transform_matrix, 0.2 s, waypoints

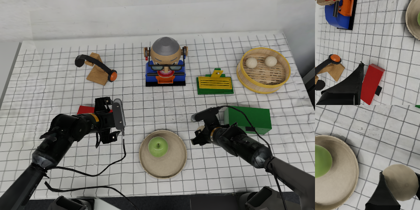R 251 -157 99, 40 15 -90, 36 -93 0, 42. L 284 161 194, 45 -28 -84, -89 -12 -44, 93. Camera 4 3 857, 44 1 -90, -3 -100 -3
right matrix: 0.843 0.362 0.398 0.251 0.329 -0.932 0.151 -0.157 0.426 0.003 -0.905 0.099; gripper: 0.042
left matrix: -0.019 -0.890 0.455 0.284 -0.951 -0.124 -0.282 0.161 0.308 -0.438 -0.845 0.194; gripper: 0.093

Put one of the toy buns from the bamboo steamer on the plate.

right matrix: 0.813 0.402 0.421 0.231 0.357 -0.916 0.184 -0.118 0.459 0.001 -0.888 0.101; gripper: 0.036
left matrix: -0.031 -0.891 0.452 0.285 -0.951 -0.113 -0.288 0.160 0.308 -0.439 -0.844 0.193
